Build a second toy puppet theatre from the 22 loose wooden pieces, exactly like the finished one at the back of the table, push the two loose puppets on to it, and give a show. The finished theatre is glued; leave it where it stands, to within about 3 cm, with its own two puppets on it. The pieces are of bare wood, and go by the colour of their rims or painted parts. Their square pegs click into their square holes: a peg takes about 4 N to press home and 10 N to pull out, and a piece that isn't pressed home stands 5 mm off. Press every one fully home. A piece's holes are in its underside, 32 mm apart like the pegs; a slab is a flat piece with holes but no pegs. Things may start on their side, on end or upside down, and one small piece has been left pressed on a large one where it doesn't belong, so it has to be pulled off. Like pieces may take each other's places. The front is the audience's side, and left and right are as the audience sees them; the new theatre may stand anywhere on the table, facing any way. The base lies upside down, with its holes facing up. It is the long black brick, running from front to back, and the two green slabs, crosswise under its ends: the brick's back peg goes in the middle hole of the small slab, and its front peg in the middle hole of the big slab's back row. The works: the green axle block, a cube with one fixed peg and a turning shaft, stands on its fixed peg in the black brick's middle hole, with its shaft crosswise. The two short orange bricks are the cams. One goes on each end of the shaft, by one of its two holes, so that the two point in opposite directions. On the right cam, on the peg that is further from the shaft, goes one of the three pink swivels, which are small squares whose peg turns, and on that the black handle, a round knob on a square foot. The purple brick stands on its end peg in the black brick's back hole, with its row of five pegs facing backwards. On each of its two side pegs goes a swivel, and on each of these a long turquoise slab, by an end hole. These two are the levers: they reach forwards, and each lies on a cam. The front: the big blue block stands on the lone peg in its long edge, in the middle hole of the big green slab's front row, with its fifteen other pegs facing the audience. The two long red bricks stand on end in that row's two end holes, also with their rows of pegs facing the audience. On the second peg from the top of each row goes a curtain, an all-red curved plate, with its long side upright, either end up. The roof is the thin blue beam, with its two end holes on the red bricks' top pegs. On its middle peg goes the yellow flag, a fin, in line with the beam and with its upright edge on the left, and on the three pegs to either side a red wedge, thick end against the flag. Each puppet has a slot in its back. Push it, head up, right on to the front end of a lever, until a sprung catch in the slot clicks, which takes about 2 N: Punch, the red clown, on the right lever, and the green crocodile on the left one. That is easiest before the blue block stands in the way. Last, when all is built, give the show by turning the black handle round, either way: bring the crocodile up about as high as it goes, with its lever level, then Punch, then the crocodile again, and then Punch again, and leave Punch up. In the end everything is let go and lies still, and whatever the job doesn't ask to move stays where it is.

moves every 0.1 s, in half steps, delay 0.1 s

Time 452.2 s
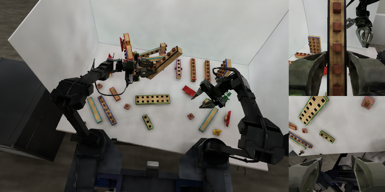C560 R563688348443582493431457559054 L514664382600509501502495400031

R466484504493502516500 L471464507506492480490
R464484502494500518500 L469462507505492478490
R466482504493500516500 L471464507506492480490
R466482502494502518500 L478476503504494481490
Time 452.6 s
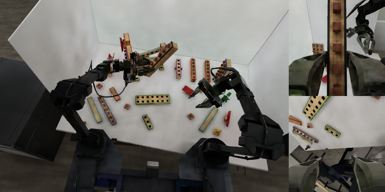C560 R558687348436576491436454562054 L511660383600500505505498400031

R464480502492502518500 L485484497505498478490
R462478503492502520500 L490492494503500477490
R462476503492502520500 L489500498500502475490
R472482502493500516500 L490498500500500482490
